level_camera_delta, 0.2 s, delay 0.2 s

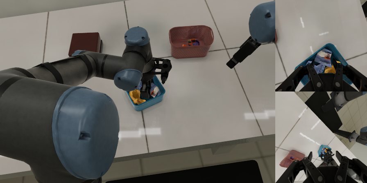R 256 565 430, -42 90 -9, -60 -35 -72, 87. L -1 824 493, 11 99 -2, -19 0 -98, 69. Camera 866, -6 86 51, 100 6 0

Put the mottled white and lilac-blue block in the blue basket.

R500500500500500500501 L500460503500500500502
